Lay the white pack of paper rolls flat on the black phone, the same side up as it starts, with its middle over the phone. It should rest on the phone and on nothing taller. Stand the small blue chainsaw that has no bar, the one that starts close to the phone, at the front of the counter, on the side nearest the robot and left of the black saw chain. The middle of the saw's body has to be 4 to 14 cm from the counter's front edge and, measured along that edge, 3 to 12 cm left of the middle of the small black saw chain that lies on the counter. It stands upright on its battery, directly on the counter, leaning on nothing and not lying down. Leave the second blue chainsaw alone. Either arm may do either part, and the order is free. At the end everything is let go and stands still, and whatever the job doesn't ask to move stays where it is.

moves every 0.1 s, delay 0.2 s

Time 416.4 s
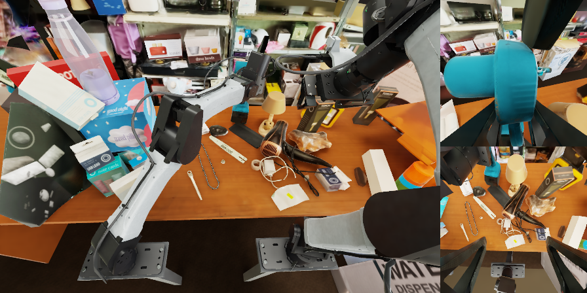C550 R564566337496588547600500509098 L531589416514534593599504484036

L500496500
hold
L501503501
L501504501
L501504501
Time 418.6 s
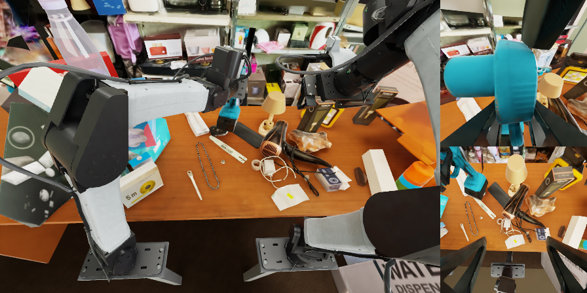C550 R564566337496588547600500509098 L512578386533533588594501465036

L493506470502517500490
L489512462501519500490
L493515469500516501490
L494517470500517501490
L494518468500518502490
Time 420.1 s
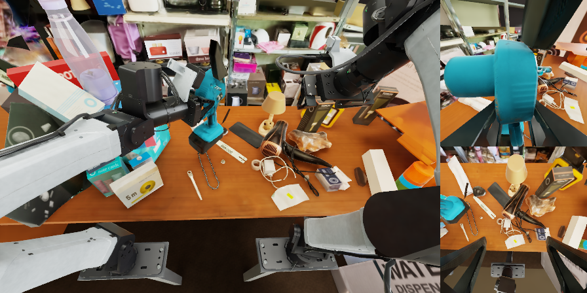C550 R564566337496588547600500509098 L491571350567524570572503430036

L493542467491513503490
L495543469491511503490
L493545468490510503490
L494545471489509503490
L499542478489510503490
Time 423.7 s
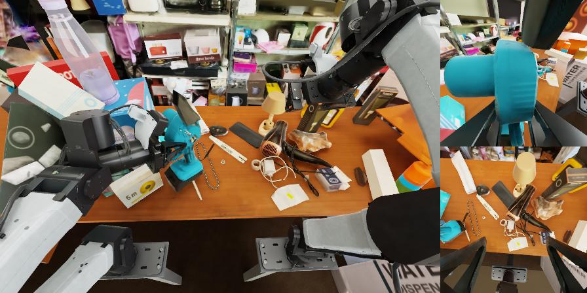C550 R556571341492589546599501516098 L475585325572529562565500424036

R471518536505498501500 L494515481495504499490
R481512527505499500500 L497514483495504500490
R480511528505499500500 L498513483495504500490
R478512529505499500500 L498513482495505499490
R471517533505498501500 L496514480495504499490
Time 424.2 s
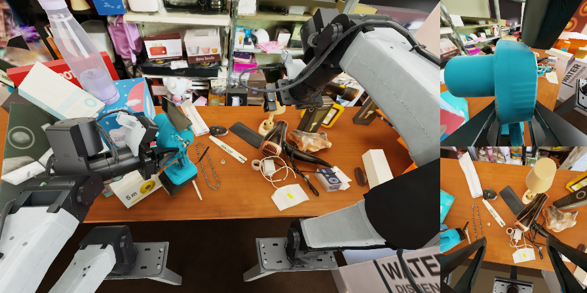C550 R546578351490587547598501520098 L471586322572529563566500425036

R478515525503499501500 L499513482494504499490
R478514526504499501500 L500515481494505499490
R476513528505499501500 L500516480494506498490
R470517532505497501500 L497516479494505498490
R477515525503498501500 L500514481494506497490
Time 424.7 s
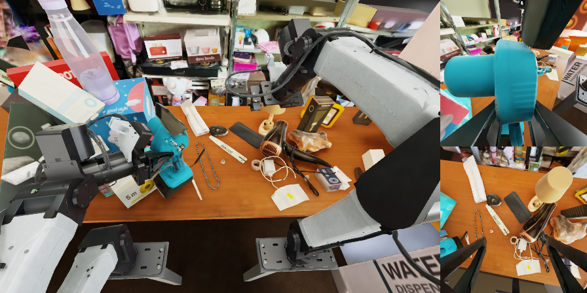C550 R537584360487586550597501524098 L467587319571530564566502425036

R478516525504498501500 L506512483494507497490
R475515526504498501500 L511508484494508495490
R469519529505497501500 L512506485494507495490
R475516523503498500500 L511506486493507495490
R476514524504498501500 L511506486493507494490
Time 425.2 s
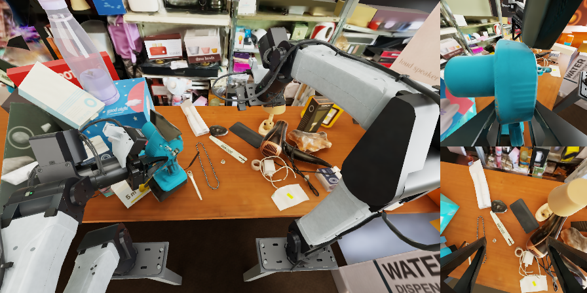C550 R527591368484585550595501530098 L464589318570531565567504426036

R474512526505498501500 L510506488493506494490
R468516531506497501500 L508504489494504495490
R474510526506498501500 L506504492495503496490
R473508526507498502500 L503504495495501497490
R472505529508498503500 L501503497497500498490
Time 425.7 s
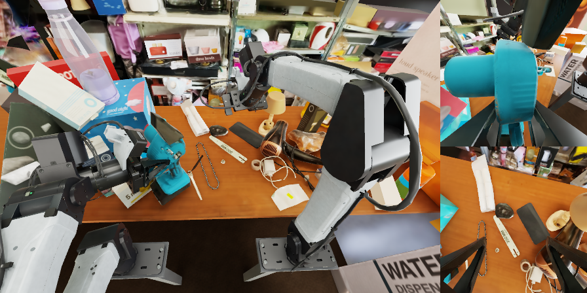C550 R517602375482586548594500535098 L466590315573530561564500423036

R466510532507497503500 L501502499
R472508526506498502500
R472510524506498502500
R470510525506498502500
R465513530507497502500
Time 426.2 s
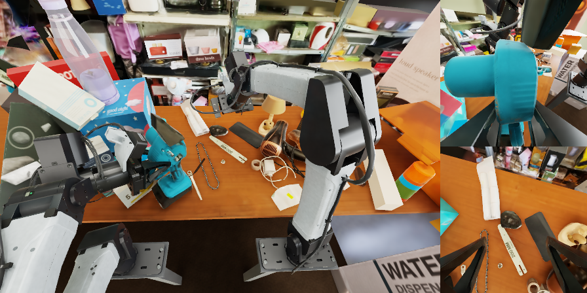C550 R509608381479584550592500538098 L467590314574531560563498422036

R472510524506498502500
R472512522505498502494
R471512523506498502494 L499499501
R464515528507497503500 L499499501
R471513521505497502500 L499499501
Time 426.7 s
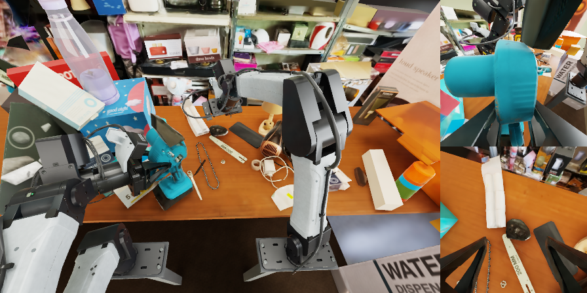C550 R500615388477582552591500542093 L467591314574531559563496423036

R472513520505497502500 L499499501
R474509520505498502500
R473508522506498502500
R474509518505497502500
R478509514504498501500
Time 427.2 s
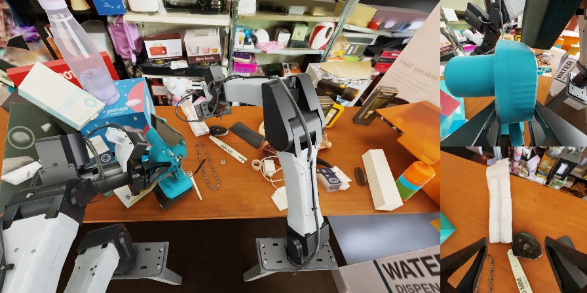C550 R490622395474581553589500545093 L467591314574531560563497423036

R484504511504499501500
R486502511504499501500
R487502511504499501500
R486503512504499501500
R486505511503499501500
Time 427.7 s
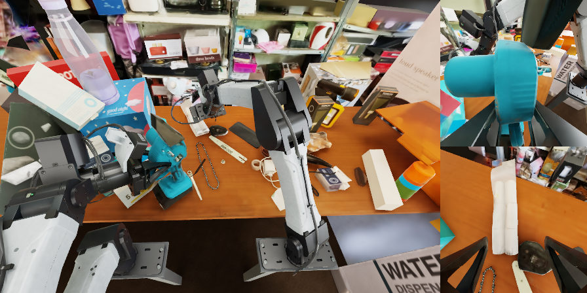C550 R486625397472580553588499547093 L467591314574531560563497423036

R485506509503498501500
R485505509503498501500
R487504508503498501500
R488502508503499501500
R490500506503499501500
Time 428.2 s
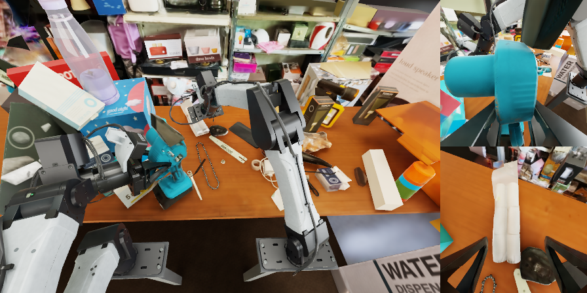C550 R484628399472580553588499548093 L467591314574531560563497423036

R491499506503499501500
R491499505503499501500
R492499505503499501500
R493500504
R496500503
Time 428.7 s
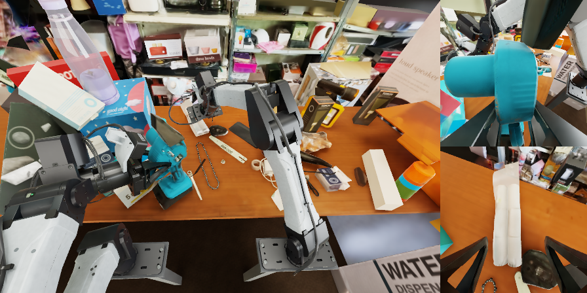C550 R482628400471579554588499548093 L467591314574531560563497423036

R498500502
R500500502
hold
hold
hold
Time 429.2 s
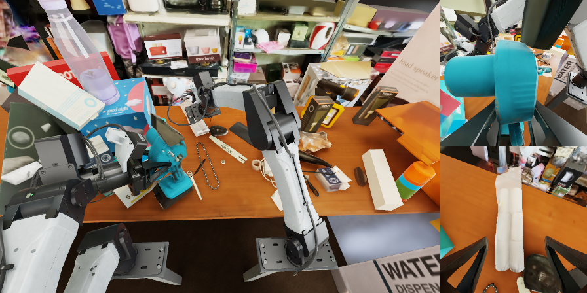C550 R481628401470578555587499548093 L467591314574531560563497423036

hold
R495508504499501500492 L499505501
R489516509500502500492 L499510500
R486523512499503500494 L500514500
R488526510498503499500 L501516500
R491522509498503500500 L501516500
R495515507498503500500 L500512500
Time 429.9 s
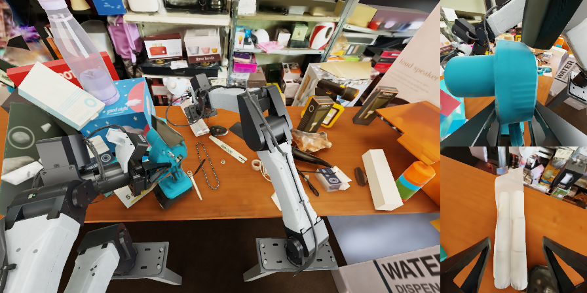C550 R477634405471577556588498548084 L467593314574531560563497423036

R498510505498503500500 L499510501
R499509504 L500510500
R499510502 L500511500
R500512501497501500500 L501511500
R500513500497501499500 L501510500
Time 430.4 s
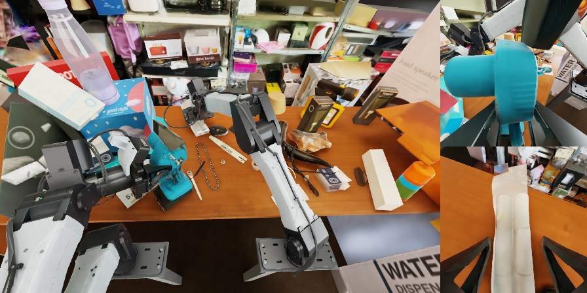C550 R474637409471576558588498547084 L467595314574531560564497423036

R501513500497501499500 L501510500
R500511500497501500500 L500509500
R502508498497501500500 L500509499
R502505497497501500500 L500509499
R503504496497501500500 L500509499
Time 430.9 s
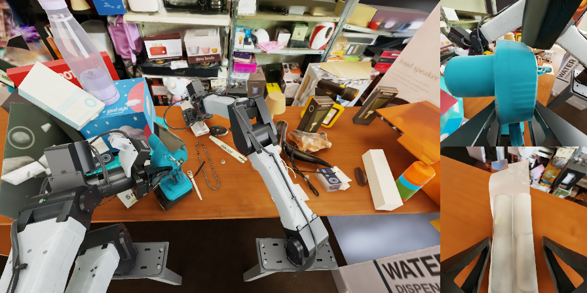C550 R474640410472577558588498547084 L466596315574530560564498423036

R503504496497501500500 L501509499
R503504496497501500460 L501509498
R503504496497501500460 L501509498
R502504496497501500460 L500508499
R503504497497501499460 L500508499
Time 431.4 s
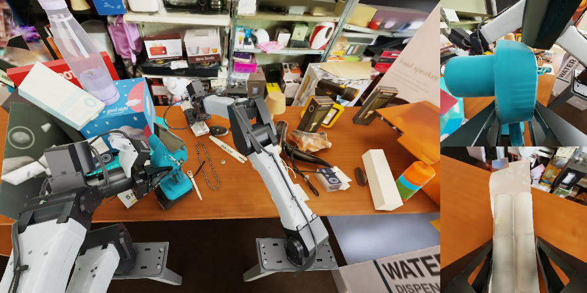C550 R473641410472577557589498546060 L467596314574529561564499423036

R503503497498501499460 L500508499
R503503497498500499460 L500507499497500500490
R502503498 L499507499497500501490
R502503498 L499507499496499501490
R502503498 L499507499496499501490
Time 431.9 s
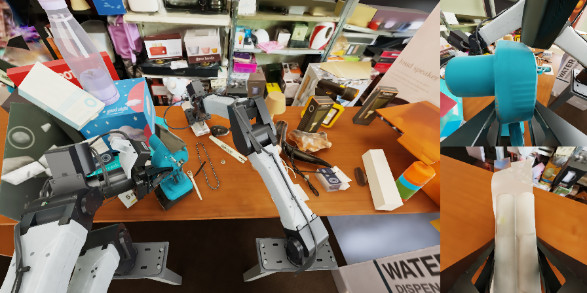C550 R474641410472577557589498546060 L467596314575528560562500422036

R502503498 L499507499496499501490
R502503498 L498507500496498501490
R502503498 L498507499496498501490
R502503498 L498507499496498501490
R501503498 L498507500496498501490
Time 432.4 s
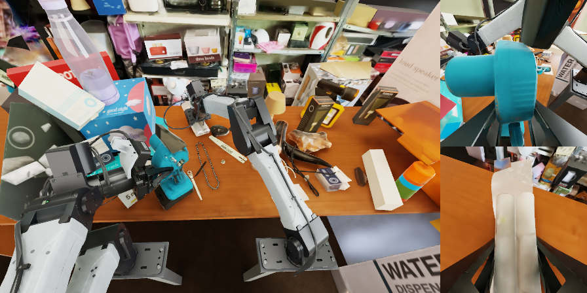C550 R474641410472577557589498546060 L467596314576528559561500421036

R501503498 L498506499496498501490
R501503498 L498506500496498501490
R501503498 L498506500496498500490
R501503498 L498506500496498500490
R501503498 L498506500496498500490
R501503498 L499506499496498500490
R501503498 L499505500497498500490
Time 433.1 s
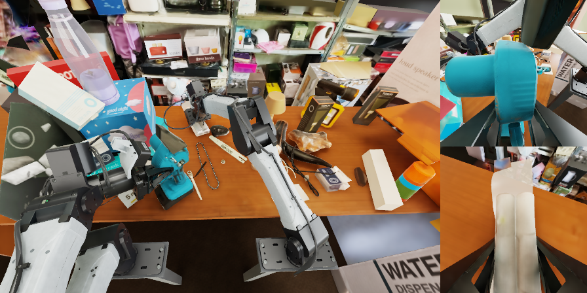C550 R474641410472577557589498546060 L467596314576528559561501421036

R501502499 L498505500497498500490
R501502499 L498505500497498500490
R501502499 L498505500497498500490
L499505500497498500490
L499505500497498500490
L499504500497498500490
L498504500497498500490
L498504500
L499504500
L500504499
R500489499 L500504499498499500536
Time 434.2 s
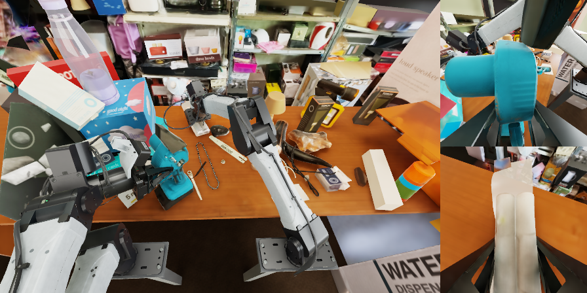C550 R474641410472577557589498546060 L467596314576528559562500421036

R501476499 L499504499499499500536
R502462499 L500503499499500500531
R502447500 L505486500507505498500
R500434503503500502490 L507479501510507497500
R495435508507500504490 L507478502510506497500
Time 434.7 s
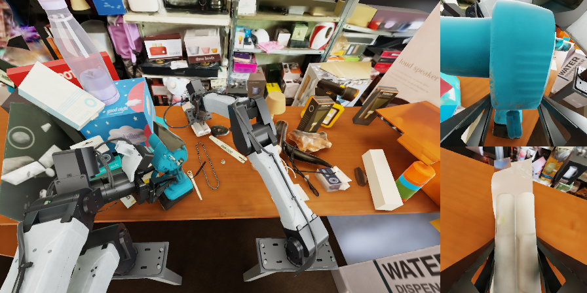C550 R476640407476583551589498546060 L465603314570538561567493426071

R502430508511497507490 L507479501510506497500
R512432504512495508490 L506481501509506497500
R520427501513493509490 L505484500507505497500
R510422515517495511490 L504489499504504497500
R495423526521496512490 L503495499502502498500
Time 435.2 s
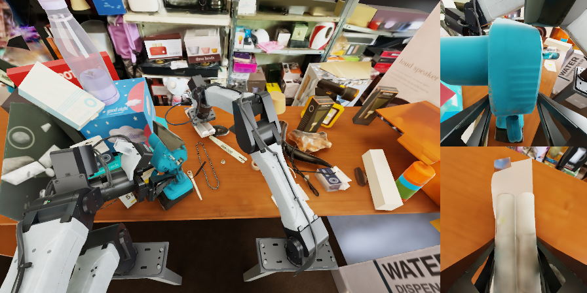C550 R484637397479590539587499549060 L466599314573532560564498423071

R483433529521497512490
R493444516519494511490 L497501497498499502500
R507448507517492510490 L493501494496498504500
R519446502517490510490 L491500492494497506500
R511438515520492511490 L493503492493498504500
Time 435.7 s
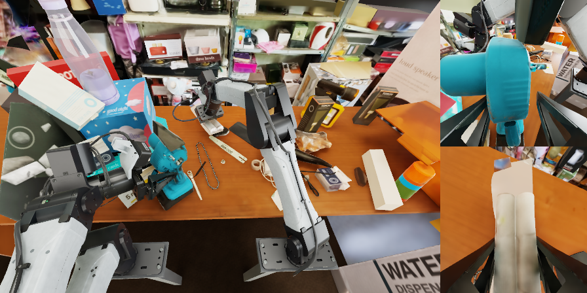C550 R490634394476589538585500552060 L466596314574530560563501422071

R512435520523492512490 L492504488492498506500
R512438517523490512490 L489502486490496508500
R517445508520488511490 L486499483488495510500
R507446512520490511490 L491504484489496508500
R511446515521490510490 L493504483486495507500
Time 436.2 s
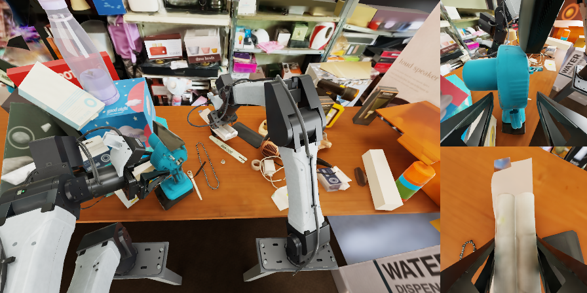C550 R503632387471589535581503558060 L462591312569537562566504425071

R514448513521489510490 L494502483485493507500
R520449507520488510490 L492493485485491508500
R512449512520490509490 L492498488486491506500
R514453519520490508490 L493503489486492504500
R514457524520490508490 L494507490485492502500
